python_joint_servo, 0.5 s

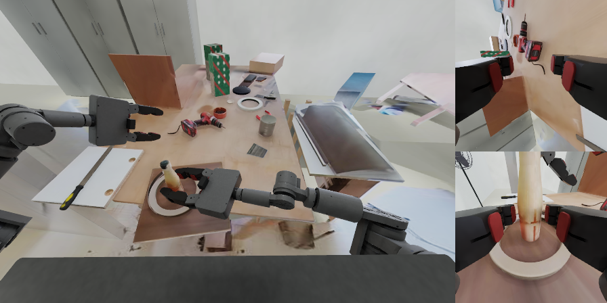R joints 139 -87 12 77 -137 13 5, 513 240 99, 35 90 -26, 93 -36 0, 86. L joints -128 -49 119 -107 -47 62 76, 806 368 196, 74 -36 -57, -51 26 -82, 106. Torso joints 494. Base. Head 0 46. Camera 138 2 657, 71 0 -71, -1 -100 -1
right.servo_j([2.425, -1.518, 0.204, 1.348, -2.387, 0.234, 0.085])
right.gripper.move(0.086)
left.servo_j([-2.228, -0.851, 2.072, -1.876, -0.813, 1.090, 1.327])
left.gripper.move(0.106)
torso.move(0.494)
base.move(0.000, 0.000, 0.000)
head.move(-0.001, 0.797)

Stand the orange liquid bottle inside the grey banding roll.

right.servo_j([2.421, -1.496, 0.207, 1.375, -2.386, 0.234, 0.083])
right.gripper.move(0.106)
left.gripper.move(0.105)
